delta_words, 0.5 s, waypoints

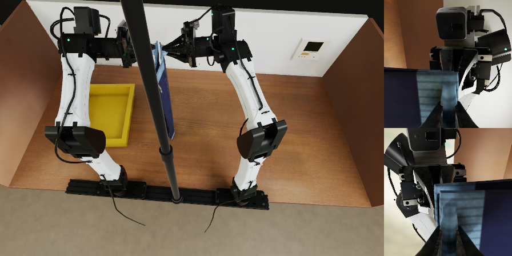R -71 415 519, -99 12 0, 12 99 3, 11. L -117 413 520, 99 9 10, 9 -100 -3, 11. Camera 912, 1 86 51, 100 -2 0

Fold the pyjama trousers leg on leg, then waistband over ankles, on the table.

R right 0 tipaway 0 close 11 L right 0 tipaway 0 close 11
